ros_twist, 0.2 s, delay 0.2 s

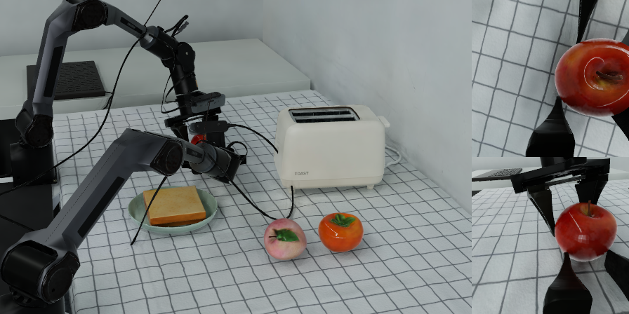R 383 240 28, 7 93 -35, 100 -8 -1, 47. L 378 317 34, 15 -30 -94, -96 -28 -6, 60. Camera 57 -1194 679, 24 88 -40, 96 -26 0

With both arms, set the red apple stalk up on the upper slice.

right_twist: {linear: {x: -0.010, y: -0.019, z: 0.099}, angular: {x: 0.00, y: 0.00, z: 0.00}}
right_gripper: {position: 0.047}
left_twist: {linear: {x: -0.009, y: -0.018, z: 0.100}, angular: {x: 0.00, y: 0.00, z: 0.00}}
left_gripper: {position: 0.060}
